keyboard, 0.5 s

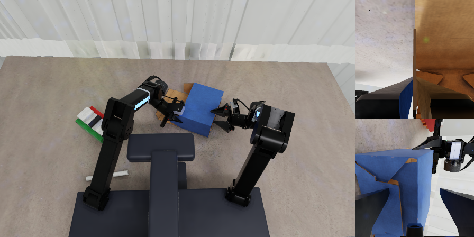R 177 824 472, -87 35 35, -32 -94 14, 84. L 20 875 479, 70 66 -29, 38 0 93, 2. Camera 945, 1 87 49, 100 -1 0

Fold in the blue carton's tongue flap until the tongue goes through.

R> a21 r1 w9 x1 L> r1 w1 x2
